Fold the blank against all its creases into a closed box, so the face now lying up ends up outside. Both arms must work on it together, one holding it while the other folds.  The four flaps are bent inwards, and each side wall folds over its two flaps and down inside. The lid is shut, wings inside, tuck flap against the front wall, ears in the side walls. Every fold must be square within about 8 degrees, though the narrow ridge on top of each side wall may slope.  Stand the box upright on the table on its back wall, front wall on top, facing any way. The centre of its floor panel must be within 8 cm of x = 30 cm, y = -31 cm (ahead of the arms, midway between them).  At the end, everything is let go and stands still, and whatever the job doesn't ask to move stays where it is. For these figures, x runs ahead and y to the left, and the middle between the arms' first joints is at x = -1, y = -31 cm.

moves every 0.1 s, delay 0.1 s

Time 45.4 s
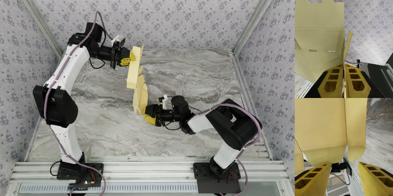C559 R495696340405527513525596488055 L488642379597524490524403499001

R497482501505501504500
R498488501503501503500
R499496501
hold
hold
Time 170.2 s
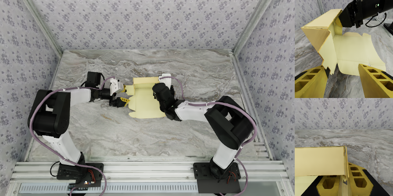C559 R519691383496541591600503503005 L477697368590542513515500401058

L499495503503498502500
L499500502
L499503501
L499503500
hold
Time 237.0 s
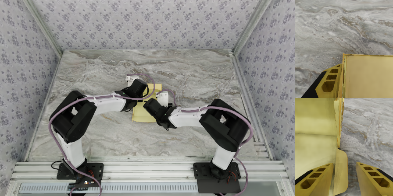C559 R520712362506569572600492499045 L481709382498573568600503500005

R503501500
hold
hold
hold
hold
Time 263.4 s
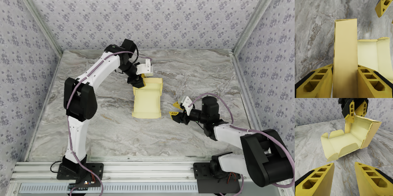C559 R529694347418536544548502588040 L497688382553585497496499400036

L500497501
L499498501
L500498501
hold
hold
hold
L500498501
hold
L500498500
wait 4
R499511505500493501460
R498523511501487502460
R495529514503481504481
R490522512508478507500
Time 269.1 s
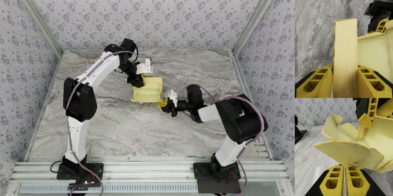C559 R513698355406530519520503598000 L497688382553585498496500400036

hold
R501497503
R501495505
R501493506
R501492506
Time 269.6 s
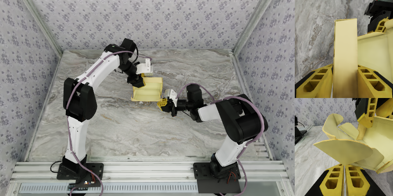C559 R513697355406530518520504598000 L497688382553585498496500400036

R501491505
R502492506
R502492506
R503492507
R503492507
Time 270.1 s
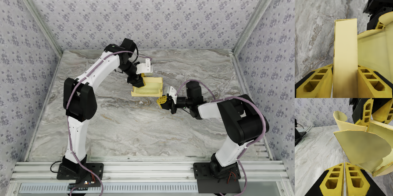C559 R512695358406530518521505598000 L497688382553585498496500400036

R503492507
R503494505
R503496502
R503497500
R503498500502498501500
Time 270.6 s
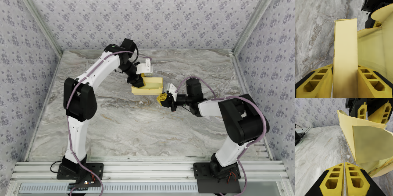C559 R513693360407531519521505598000 L497688382553585498496500400036

R503497500502498501500
R503497500502498501500
R502497500
R500498499
hold
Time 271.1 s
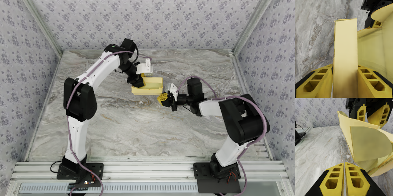C559 R513693360406530518520504598000 L497688382553585498496500400036

hold
hold
hold
R511502497
R522503495
R535506493500500500519
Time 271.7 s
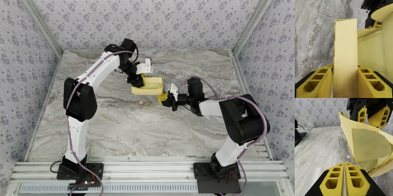C559 R515692360406529518520503598000 L497688382553585498496500400036

R542512489498500500519
R531517485496498499514
R516526495495493501540 L500506499
R503532507495489502540 L500513499
R500536519495488503540 L499519499
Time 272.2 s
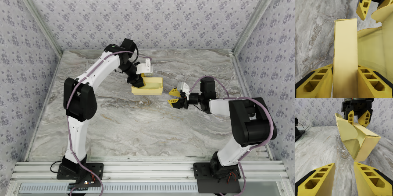C559 R527692362406527520520499598046 L497688382553585498496500400036

R502539526495488504536 L499524499
R502537524496487504526 L500524500
R501537521495487505509 L500524501
R499531507494490504500 L501518502
R497525493492494503500 L501513502
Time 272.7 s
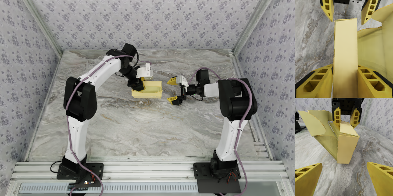C559 R527701378403524508507495600092 L497695381552585496496498400036

R496520484491496502500 L501509502
R494518486491497501500 L500510500
R495518487491498501500 L499510498
R495518488491498501500 L499509498
R487519489491499501500 L499509498
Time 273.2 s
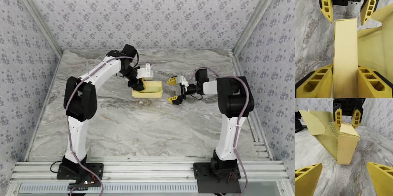C559 R527702378403522505504495600092 L497696382553585498496500400036

R479519489491499501500 L499507499
R475520489491499500500 L499507498
R480521489491499500500 L499506498
R485523492491501499500 L500503499
R488525493491502498500
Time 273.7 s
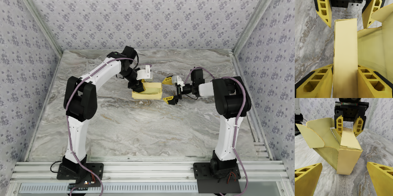C559 R521701377402520502501495600092 L497698382552585497496499400036

R488527492490502497500
R487528492490502497500
R487529492490501497500
R488530492490502497500
R489530492491502497500
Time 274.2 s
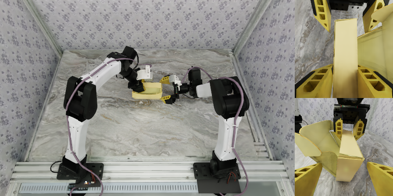C559 R517700378402519502501495600092 L497699382552585497496500400036

R489529492491502497500
R490529491491501496500
R491529490491501496500
R492529489492501496500
R492529489491501496500
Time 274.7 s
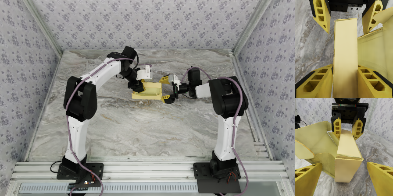C559 R517700379402519503503496600092 L497699382552585497495500400036

R492528489491501497500
R493525490492500497500
R496517494495501498500
R499506500
R501500503
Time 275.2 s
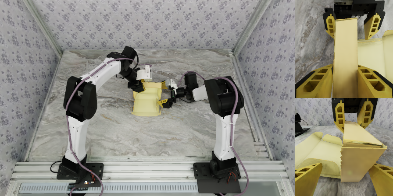C559 R514707375402522501502504600092 L496699382552585498495500400036

R502498503
R502499502
R501499502
R501499501
hold
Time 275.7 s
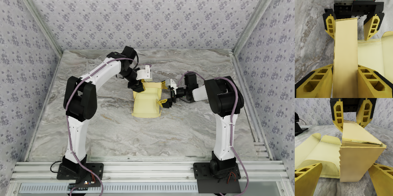C559 R514708376403522502503504600092 L496699382552585498496500400036

hold
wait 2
R512497500
R524494499
R532492497
R539487497
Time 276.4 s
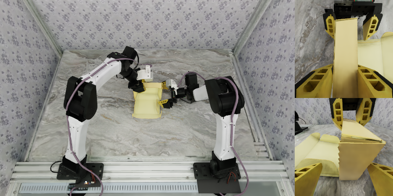C559 R515708376403523503504504600092 L497699382552585497496499400036

R528479493500504498496 L496499503
R515472489501510496500 L495499504
R506470485501516493500 L496499503
R505473489501520490500 L497499503
R503477496501523489500 L497499503
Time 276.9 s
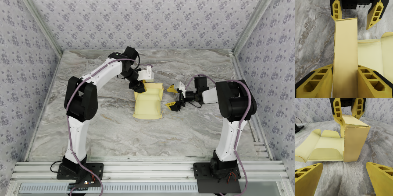C559 R527708371406531514517508598089 L498699381552585497495499400036

R504479499501525488500 L497499503
R505481499500526488460 L498499502
R505483500499527489460
R503485502497528490478
R502487502495529491500
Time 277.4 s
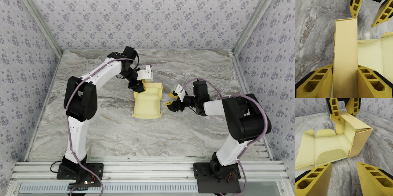C559 R526704365419547536543506590049 L497699382552585497496499400036

R502488501494530492500
R505490499492531492500
R507493497491532491500
R509494496490532491500
R509494495490533491500
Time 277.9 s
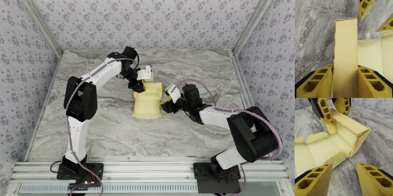C559 R522701363439559553568505573049 L497699382552585497495500400036

R510490497492533491500
R507485502494533492500
R506481504495533492500
R504484507495533492500
R502491508494533491500
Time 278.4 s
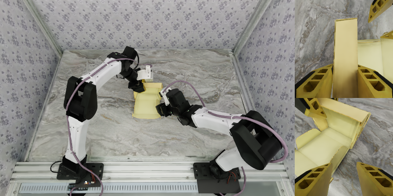C559 R519701359465572560588504547049 L497699382552585497495500400036

R507499507495526492500
R509503504495524492500
R510500503496522492500
R503496506496521493500
R502493505498515495500
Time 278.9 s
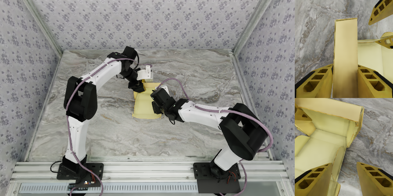C559 R517703360486579560597499524049 L497699382552585497495500400036

R505494503498515495500
R506496501498515494500
R502497502497516493500
R501496502497516493500
R505495502499512494500
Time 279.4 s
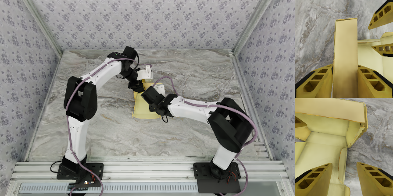C559 R514704362500582557600495507049 L497699382552585497495500400036

R509493500500509495500
R511492500501506495500
R509492501501504496500
R506491502502503496500
R505490503502502496500
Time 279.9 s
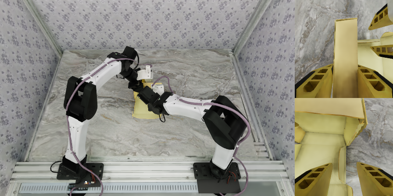C559 R514705361506584555600493500049 L497699382552585497495500400036

R504492503502501497500
R503495502
R503498500
hold
hold
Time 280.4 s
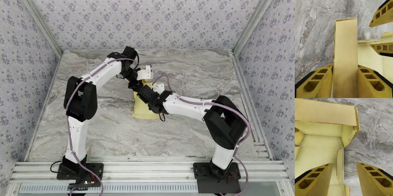C559 R515703362509582556599490498049 L497699382552585497495500400036

hold
hold
R499499500
R499499500
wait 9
R499504501
R499509502
R499513503
R500517502
R502521500
